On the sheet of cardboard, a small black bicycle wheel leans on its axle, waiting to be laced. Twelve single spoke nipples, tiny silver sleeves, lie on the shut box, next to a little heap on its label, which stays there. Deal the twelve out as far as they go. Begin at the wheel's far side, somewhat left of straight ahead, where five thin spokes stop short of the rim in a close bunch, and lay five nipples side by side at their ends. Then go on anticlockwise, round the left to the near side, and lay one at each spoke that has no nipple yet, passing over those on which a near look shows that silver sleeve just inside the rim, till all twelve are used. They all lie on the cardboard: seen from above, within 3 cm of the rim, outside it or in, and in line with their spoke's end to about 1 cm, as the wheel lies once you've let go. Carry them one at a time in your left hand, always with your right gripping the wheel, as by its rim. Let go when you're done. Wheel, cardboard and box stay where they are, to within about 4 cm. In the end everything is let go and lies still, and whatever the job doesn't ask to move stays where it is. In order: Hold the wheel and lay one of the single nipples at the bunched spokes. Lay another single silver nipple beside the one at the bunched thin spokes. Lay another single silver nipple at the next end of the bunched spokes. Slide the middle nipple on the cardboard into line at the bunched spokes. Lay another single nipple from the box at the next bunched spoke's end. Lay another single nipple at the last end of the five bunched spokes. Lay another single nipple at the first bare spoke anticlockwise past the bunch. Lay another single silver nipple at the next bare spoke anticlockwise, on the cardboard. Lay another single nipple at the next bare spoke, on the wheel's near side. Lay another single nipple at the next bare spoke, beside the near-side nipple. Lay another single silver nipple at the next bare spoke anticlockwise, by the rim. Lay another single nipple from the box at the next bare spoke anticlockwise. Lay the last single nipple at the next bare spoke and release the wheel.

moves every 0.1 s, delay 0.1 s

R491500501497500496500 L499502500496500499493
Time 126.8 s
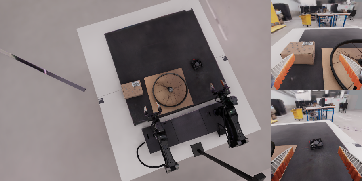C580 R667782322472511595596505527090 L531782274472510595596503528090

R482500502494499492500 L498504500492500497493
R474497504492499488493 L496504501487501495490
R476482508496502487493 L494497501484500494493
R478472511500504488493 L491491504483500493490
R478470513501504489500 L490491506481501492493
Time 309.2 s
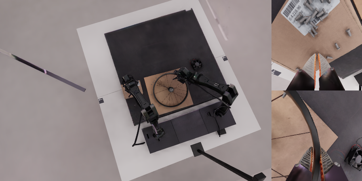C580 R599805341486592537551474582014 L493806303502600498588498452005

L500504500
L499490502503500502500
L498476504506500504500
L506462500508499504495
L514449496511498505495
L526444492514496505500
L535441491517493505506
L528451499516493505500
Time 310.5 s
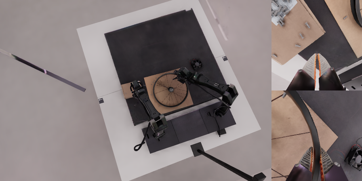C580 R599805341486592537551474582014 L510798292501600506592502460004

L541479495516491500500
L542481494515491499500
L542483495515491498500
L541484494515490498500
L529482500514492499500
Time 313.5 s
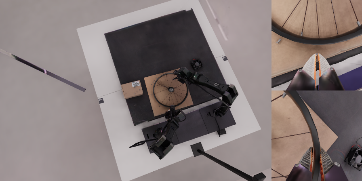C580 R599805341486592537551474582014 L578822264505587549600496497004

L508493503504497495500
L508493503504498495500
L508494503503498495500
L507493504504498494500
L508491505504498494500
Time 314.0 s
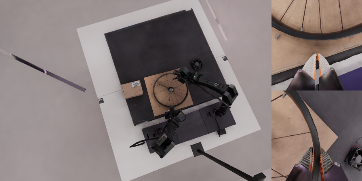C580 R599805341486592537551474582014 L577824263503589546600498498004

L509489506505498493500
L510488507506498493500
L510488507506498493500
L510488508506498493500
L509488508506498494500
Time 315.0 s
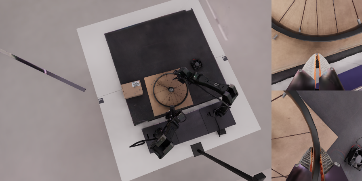C580 R599805341486592537551474582014 L579823263507587549600493500004

L501498502
L501498502
L501498502
L501498502
L501498502
L501498502
L501498502
L501498502
L501498502
L500498501
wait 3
L501497504501499500500
L502494509501497499500
L502494508
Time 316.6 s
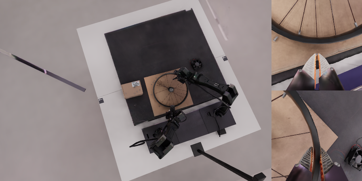C580 R599805341486592537551474582014 L580821265507586550600492500004

L499498504
L496504499
L494506498498499502500
L494506498498499502500
L495506498498499502500
L495505498498499502500
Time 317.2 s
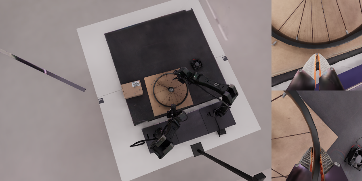C580 R599805341486592537551474582014 L582819266508585552599490500004

L495504498
L496503499
L497503498
L498502498
L498502498
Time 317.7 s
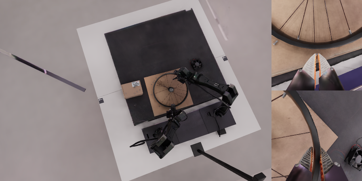C580 R599805341486592537551474582014 L581820266507585551600491502005

L498502498
L498502498
L498502498
L498502498
L499502498
L499502498
L498502498
L499502498
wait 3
L500505500498500502500
L500509501495500504500
L501507502496500503500
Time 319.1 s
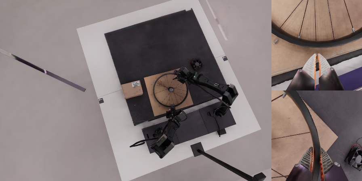C580 R599805341486592537551474582014 L580822265505587549600493502005

L504503505498500502500
L508499508499500500500
L509497509
L510496510500500499500
L510497510500500499500
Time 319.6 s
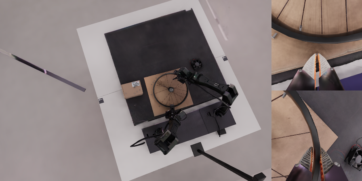C580 R599805341486592537551474582014 L578826264499590543600500502005

L510499510500500500500
L510501510500500499500
L510500510
L511499511502500497500
L511498512503500496500
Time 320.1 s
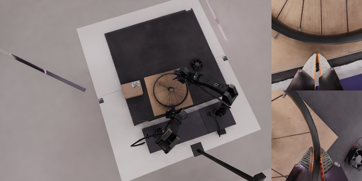C580 R599805341486592537551474582014 L578826264496592540600503502004

L511498512503500496500
L511498512504500496500
L511498511504500496500
L511498511503500496500
L511498512504500496500
L511498512504500496500
L511498512504500496500
L511498511504500496500
L511498512504500496500
L511498512504500496500
L512495513505500495500
L513491514506500493500
L514490514507500493500
L514489515507500493500
L514489515507500493500
L514490514507500493500
L514490514507500493500
L514490514507500493500
L514490514507500493500
L513490514507500493500
L511491512505500494500
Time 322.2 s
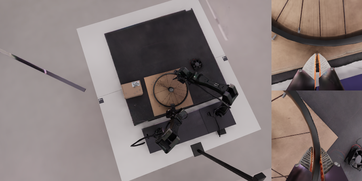C580 R598805341486592537550474582014 L579826265498591542600501502004

L506494506503500497500
L503497503
L501498501
hold
hold
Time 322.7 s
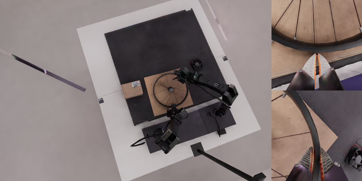C580 R598805341486592537550474582014 L581824267501589546600497502004

L500501499498500501500
L498504497497500502500
L497506496496500502500
L495509494495500503500
L495510493495500504500
L495511492495501504500
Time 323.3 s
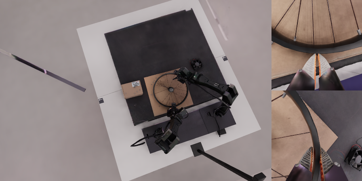C580 R598805341486592537550474582014 L582824268501589546600497503004

L495509493495501503500
L496508494496501503500
L496508494496501503500
L496508494496501503500
L497507494496501503500
L497507494496501503500
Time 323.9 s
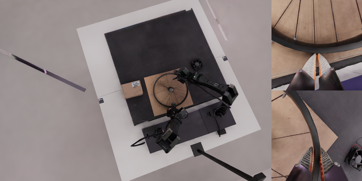C580 R598805341486592537550474582014 L581825267500590545600498503004

L497505495497501502500
L498503496
L499502497
L500502497
L500502497
L500502497
L500501498
L499501498
hold
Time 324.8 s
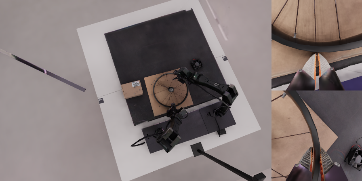C580 R599805341486592537550474582014 L581826267499590543600500503004

hold
hold
L500501499500500500514
L500501499500500500508
hold
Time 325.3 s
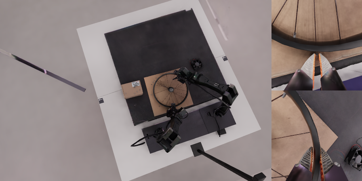C580 R599805341486592537550474582014 L581826266499591542600500502012

hold
hold
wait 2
L499494497501500499507
L499488494503501497507
L499479489503500497505
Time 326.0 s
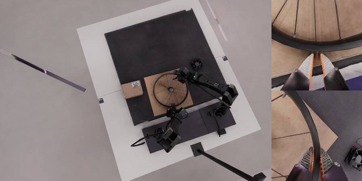C580 R599805341486592537550474582014 L580826266499590543600500502017

L500473485503500497500
L489480480497501504500
L475488478493500510500
L472487488490500512500
L475480498490502511500
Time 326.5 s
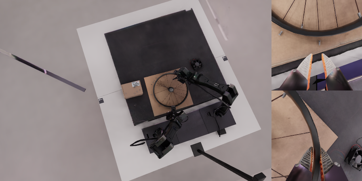C580 R599805341486592537550474582014 L578820260499591541600501498019

L475474510489503509500
L473474513487505509500
L469476515485506508500
L467479515483507507500
L476484510487508504500
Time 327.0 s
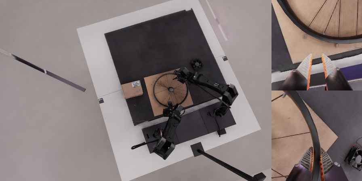C580 R599805341486592537550474582014 L566812265488595527599512500019

L476485510488507502500
L474484511489506500500
L473483515490503499500
L472482517492503498500
L471484516492503497500
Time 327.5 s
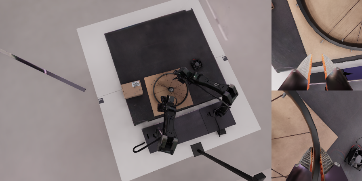C580 R599805341486592537550474582014 L554807272486598514599514498019

L468484516492502497500
L467484517494501497500
L467484516495500496500
L465484516496499496500
L476488511497501496500
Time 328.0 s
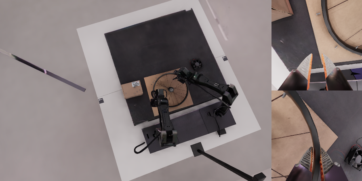C580 R599805341486592537550474582014 L539802279488599507599512502019

L476489510497501496500
L473489510497500496500
L464487515498497496500
L473489512499498497500
L473490510499499496500
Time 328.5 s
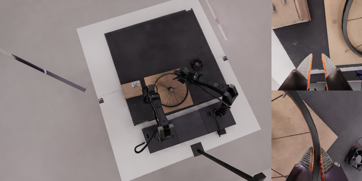C580 R599805341486592537550474582014 L525799285490599504599510507019

L471490509499499496500
L462489513499497496500
L472491510500498497500
L473492509500500497500
L471493508500500497500
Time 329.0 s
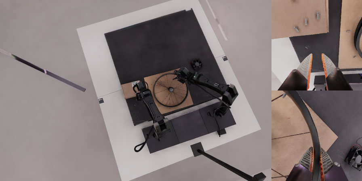C580 R599805341486592537550474582014 L512797289492600503599508512019

L462492512500499497500
L473495508500499497500
L474497507500500497500
L472498507500501496500
L466497510500500497500
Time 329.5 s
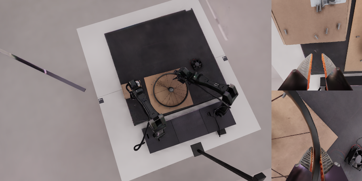C580 R599805341486592537551474582014 L500796293492600503599507514019

L464500509500501497500
L471502507499502496500
L476502506500502496500
L485501503500502496500
L488502502500502496500
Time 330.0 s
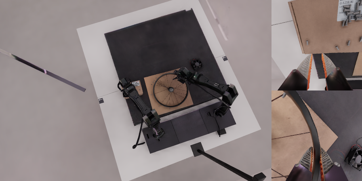C580 R599805341486592537551474582014 L486797297493600504599506515019

L489502503499502496500
L489503505500502496500
L490504503499501496500
L494503501499501496500
L494501501
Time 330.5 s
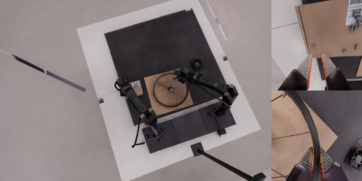C580 R599805341486592537551474582014 L481798298495600503599505513019

L494502501500500498500
L493502502
L493502502
L494501502
L496501500
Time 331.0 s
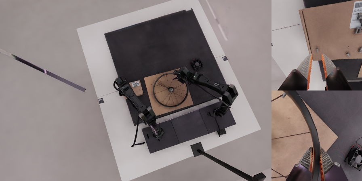C580 R599805341486592537551474582014 L479799300495600503599504513019

L498500499
L498500499
L498500499
L498500499
hold
hold
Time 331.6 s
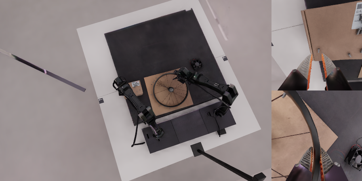C580 R599805341486592537551474582014 L478799300496600503599504513019

hold
hold
hold
hold
hold
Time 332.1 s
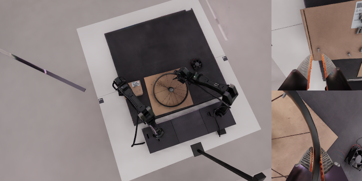C580 R599805341486592537551474582014 L478799299497600503599502513019

L501505500500500499500
L502511500499500498500
L502515500498500498500
L502517499497500497500
L502515499497501498500
L502513499
L502511499498500499500
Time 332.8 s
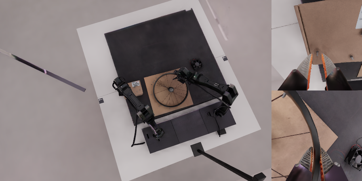C580 R599805341486592537551474582014 L479804299500600500599500513019

L502509499
L502511499498500499495
L502511499498500499495
L502511499498500499495
L502509499
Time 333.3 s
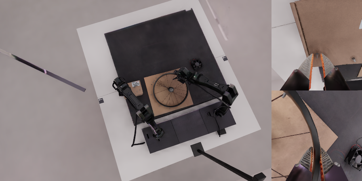C580 R599805341486592537551474582014 L479806299501600499599499513015

L502507500
L501507499
L501507499
L501507499
L501507499
L501507499
L501507499
L501506499
L501506499
L501506499
L501506499
L501506499
L501506500
L501506500499500499495
L501506499499500499495
L501506500499500500495
L499506500
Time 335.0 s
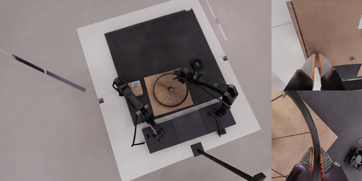C580 R599805341486592537551474582014 L480806299503600499599497513007

L499506499
L499506499
L499506499
L499506499
L498492500501500503500
L497478502504500506500
L506466499505500507495
L515453497506500508495
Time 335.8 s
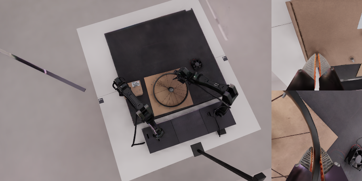C580 R599805341486592537551474582014 L480806299503600499599497513005

L526449493505499507500
L534448493505499508506
L529458494504499507500
L531470491502498506500
L532478489500496505500
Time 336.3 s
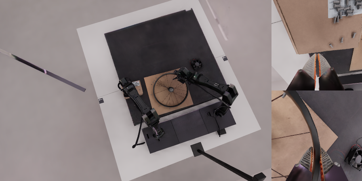C580 R599805341486592537551474582014 L491797296501600502599499510004

L531481489500496505500
L533480492501497506500
L533481491502497507500
L535484489502496507500
L536486490502496507500
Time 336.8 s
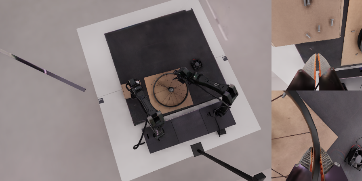C580 R599805341486592537551474582014 L506798291502600495600499510004

L535489491503496507500
L535491490503496507500
L523489493504496507500
L523489495505496507500
L525491494505496508500
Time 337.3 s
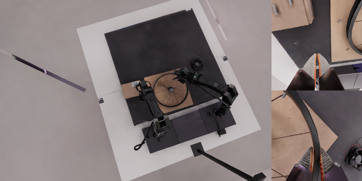C580 R599805341486592537551474582014 L522801286500600491600501509004

L533494490504497507500
L526491494505497507500
L524492495507496507500
L526494494508495507500
L533497491507496507500
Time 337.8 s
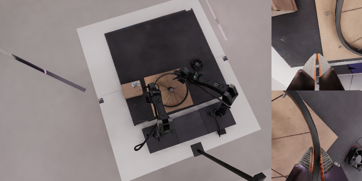C580 R599805341486592537551474582014 L535804281497599489600504507004

L525494496508496507500
L524495497509495507500
L526496497511495507500
L533498494511496506500
L524494498511496505500
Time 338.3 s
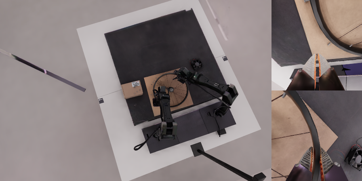C580 R599805341486592537551474582014 L549809276492599491600508505004

L524495501513494505500
L527496501515494505500
L535498499516495504500
L524494503515495503500
L524493507517492501500
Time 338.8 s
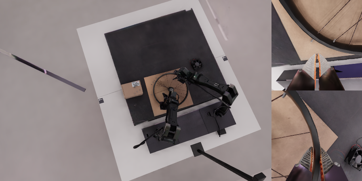C580 R599805341486592537551474582014 L563813271489599497599511503004

L528493508520492500500
L536494506521493499500
L541493507523492497500
L542492511525489494500
L539490512525488493500
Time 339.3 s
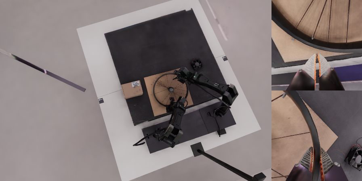C580 R599805341486592537551474582014 L576816268489599511599511505004

L541489512525486490500
L541488512525485487500
L536487512522485487500
L532489511520485487500
L528490512518485488500
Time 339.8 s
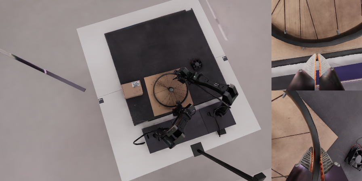C580 R599805341486592537551474582014 L591818266495596528599501514004

L525493510516486490500
L516492510513489492500
L510495510512489495500
L506496509511490497500
L506498508511492498500
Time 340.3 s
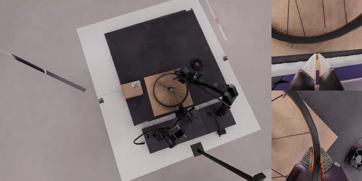C580 R599805341486592537551474582014 L597820266499593537597492523004

L504495508509493498500
L502493508508495499500
L501493507507496500500
L500495505506497501500
L498497503505498502500
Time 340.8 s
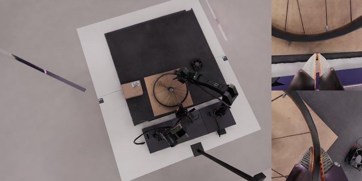C580 R599805341486592537551474582014 L598822266496592539596493526004

L499495504505498501500
L500493506506498500500
L502491507506498500500
L502490507506498500500
L502490507506498499500
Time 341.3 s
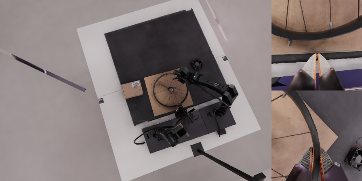C580 R599805341486592537551474582014 L597824265494592538596495526004

L503489508506498499500
L503490508506498498500
L503491506505498498500
L504491505504499498500
L504493504502499498500
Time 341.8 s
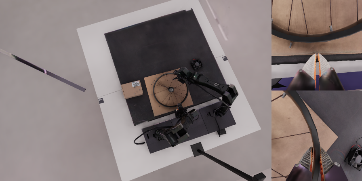C580 R599805341486592537551474582014 L596823266492591542596496527004

L504494503
L504496502
L504497502
L502498501
hold
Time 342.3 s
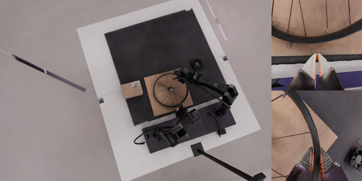C580 R599805341486592537551474582014 L597821267493590543596493528004

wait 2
L495504501499498501500
L490508502498497502500
L487510503497496503500
L485512503497495504500
L486513501496496504500
L488515498496497505500
L488517497495498505500
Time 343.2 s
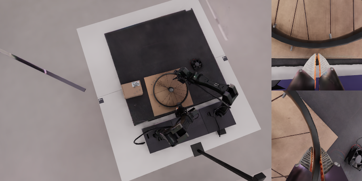C580 R599805341486592537551474582014 L595822268492590543595494531004

L489516497496498505500
L489515496496498505500
L490515495496499505500
L491514496496499504500
L491513496496499504500
